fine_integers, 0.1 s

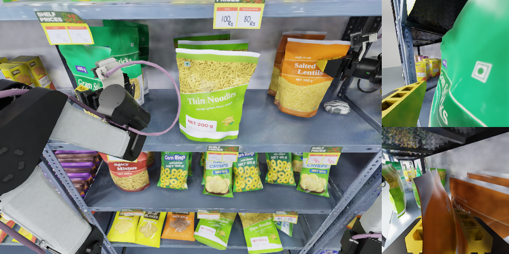R 494 -352 202, 56 83 -1, 82 -56 4, 19. L 351 315 195, 63 74 22, 75 -66 5, 75. Camera -137 47 427, 79 3 -62, 2 -100 -1
49434,-35186,20232,-16361,-9088,-16588,1935,35061,31480,19490,-14777,-7242,-19007,7548

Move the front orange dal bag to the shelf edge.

49024,-35080,21841,-16188,-9550,-17011,1416,35060,31487,19479,-14771,-7242,-19021,7556
